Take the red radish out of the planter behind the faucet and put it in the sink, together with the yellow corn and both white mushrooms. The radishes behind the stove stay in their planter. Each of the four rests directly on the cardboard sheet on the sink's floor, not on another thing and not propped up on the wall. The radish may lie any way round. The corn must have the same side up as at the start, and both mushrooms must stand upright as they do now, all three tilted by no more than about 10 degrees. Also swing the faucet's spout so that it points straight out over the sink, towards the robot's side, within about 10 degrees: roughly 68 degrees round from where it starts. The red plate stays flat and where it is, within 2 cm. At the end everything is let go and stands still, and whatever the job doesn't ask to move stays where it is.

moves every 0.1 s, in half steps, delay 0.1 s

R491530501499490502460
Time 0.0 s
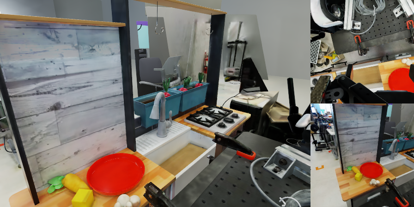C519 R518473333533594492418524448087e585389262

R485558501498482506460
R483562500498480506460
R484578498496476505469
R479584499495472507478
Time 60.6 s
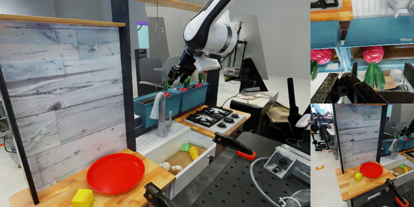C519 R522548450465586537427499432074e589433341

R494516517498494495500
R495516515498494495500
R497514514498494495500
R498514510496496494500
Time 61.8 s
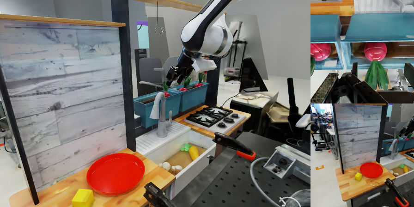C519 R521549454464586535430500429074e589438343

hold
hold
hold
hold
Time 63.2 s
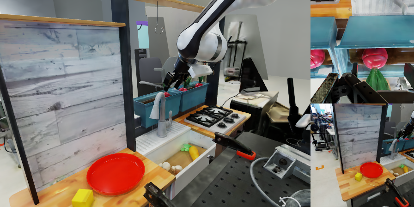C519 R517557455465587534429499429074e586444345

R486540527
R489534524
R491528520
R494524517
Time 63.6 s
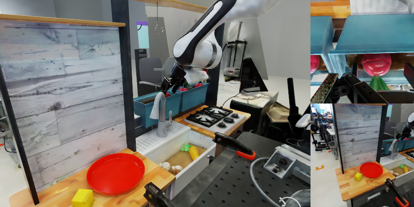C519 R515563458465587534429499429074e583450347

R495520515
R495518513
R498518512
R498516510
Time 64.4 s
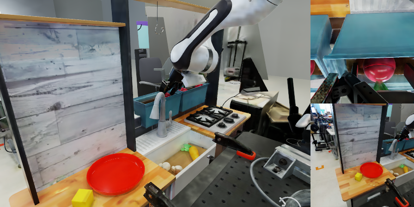C519 R513567460465587535429499430074e581456348

R502506505
R503506503
R503504503
R504504501
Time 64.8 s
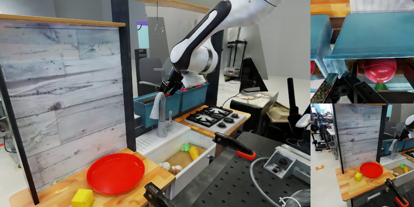C519 R513567460465587535429499430074e581456348

hold
hold
hold
hold
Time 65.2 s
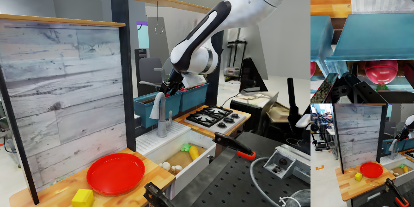C519 R513567460465587535429500429074e580457349

hold
R498500499500500500460
R498500499500500500460
R500500500500500500460
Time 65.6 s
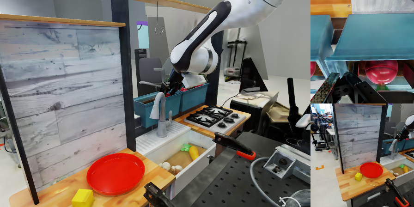C519 R513567460465587535429500429062e580457349

R500500500500500500460
R500500500500500500460
R500500500502500501460
R500500500502500501460
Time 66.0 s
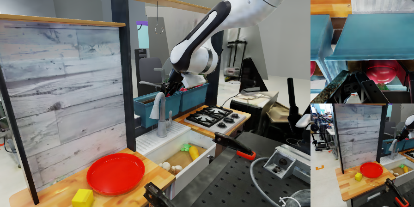C519 R513567460465587535429500429051e580456349

R500500500502500501460
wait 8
R500468500
R500436500
R505396485
R511356470500500500490
R511362470
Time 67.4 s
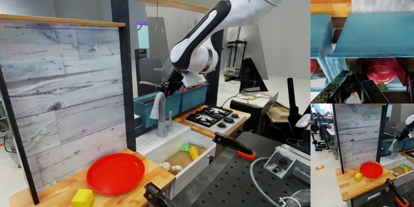C519 R513562462465586536430501429051e581453348

R522396432493500495490
R533450395488500493490
R540484372484500492490
R535494391487502495490
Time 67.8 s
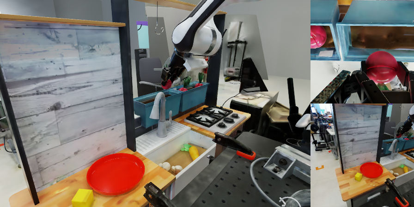C519 R515550456467588534431502427051e583441344

R537496392489502494490
R537494392491504495490
R540496383492504493490
R533492403495504496490
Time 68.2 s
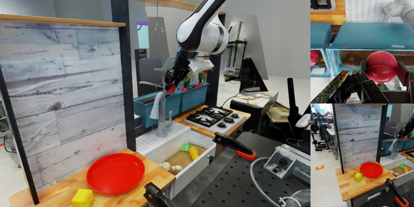C519 R518552445469591529432500427051e585434341

R535498402496502494490
R536506400494502494490
R539514393495502492490
R529508413496502494490
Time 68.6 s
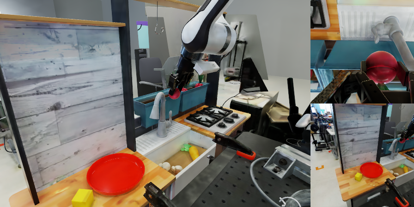C519 R522556433473593524432499426051e586428338

R527516418496502492490
R525528420496502492490
R524540415495502490490
R516528431498502493490
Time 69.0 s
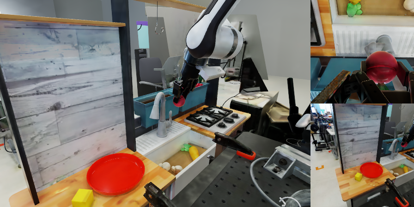C519 R526562423477595520433499426051e585426337

R511536440498502495490
R508546448498500495490
R509562446496500492490
R502550458
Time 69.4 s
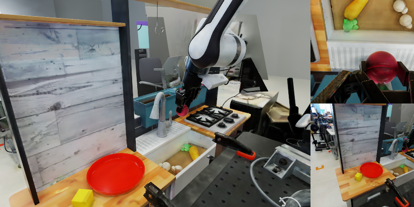C519 R529569417481597517433500425051e582427337

R495562466497502497490
R492570474497502497490
R492584480497500497490
R489566490
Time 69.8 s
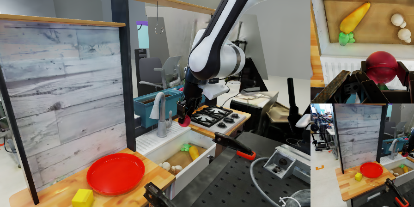C519 R530578412485598514434500425051e578431339

R485574495498500499490
R485580499498502499490
R487590500497502497490
R485572499
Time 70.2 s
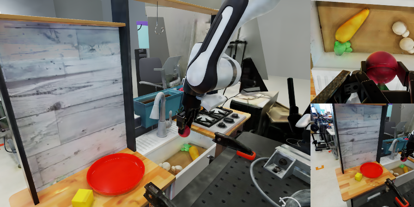C519 R530589410487599511435500424051e575438343

R485578499499502497490
R487582500
R489586500498502499490
R487572500
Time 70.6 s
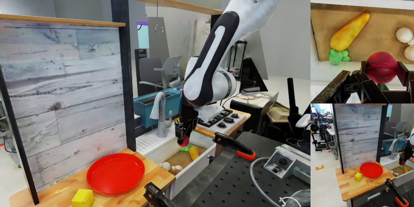C519 R530601410490599509435500424051e572447345

R487566502
R489558502
R489550502
R489544500
